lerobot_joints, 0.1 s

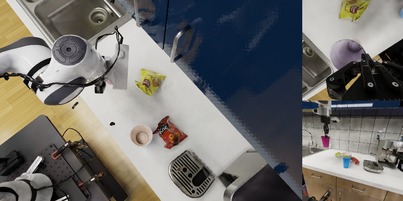R joints -6 -8 16 -136 13 137 -139, 507 109 276, 13 14 -98, -66 -73 -19, 5. Camera 446 -221 1029, 17 20 -96, 75 -66 0
{"j1.pos": -5.9, "j2.pos": -7.6, "j3.pos": 15.7, "j4.pos": -136.4, "j5.pos": 12.9, "j6.pos": 137.1, "j7.pos": -138.6, "grip.pos": 6}

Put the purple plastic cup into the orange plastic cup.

{"j1.pos": -7.5, "j2.pos": -12.7, "j3.pos": 12.3, "j4.pos": -141.5, "j5.pos": 15.0, "j6.pos": 137.3, "j7.pos": -141.5, "grip.pos": 1}
